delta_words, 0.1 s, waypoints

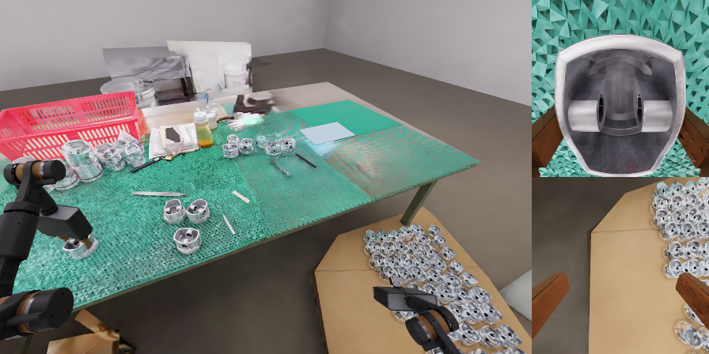R 429 821 362, 2 81 59, 100 1 -4, 72. L -583 623 419, -1 100 0, 99 1 -15, 58. Base. Camera 663, 0 64 77, 100 -1 0

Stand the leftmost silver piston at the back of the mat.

R right 0 tipaway 0 L close 35 B500500500
